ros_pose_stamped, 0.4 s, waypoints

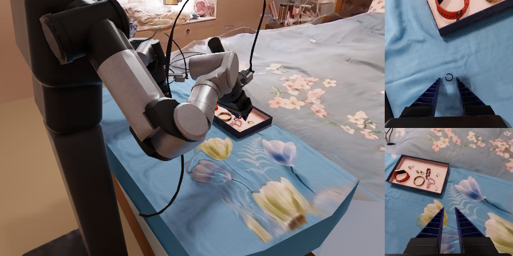R 433 -240 152, 60 16 -78, 26 -96 0, 29. L 374 144 18, 32 -11 -94, -34 -94 -1, 42. Camera -190 -859 695, 47 68 -56, 83 -56 0
right_pose: {position: {x: 0.4333, y: -0.2401, z: 0.1515}, orientation: {x: -0.936, y: -0.126, z: -0.326, w: 0.043}}
right_gripper: {position: 0.0291}
left_pose: {position: {x: 0.3743, y: 0.1440, z: 0.0179}, orientation: {x: 0.970, y: -0.170, z: 0.172, w: 0.027}}
left_gripper: {position: 0.0419}

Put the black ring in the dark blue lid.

right_pose: {position: {x: 0.4332, y: -0.2401, z: 0.1514}, orientation: {x: -0.936, y: -0.126, z: -0.326, w: 0.043}}
right_gripper: {position: 0.0290}
left_pose: {position: {x: 0.3739, y: 0.1436, z: 0.0118}, orientation: {x: 0.970, y: -0.169, z: 0.171, w: 0.031}}
left_gripper: {position: 0.0107}
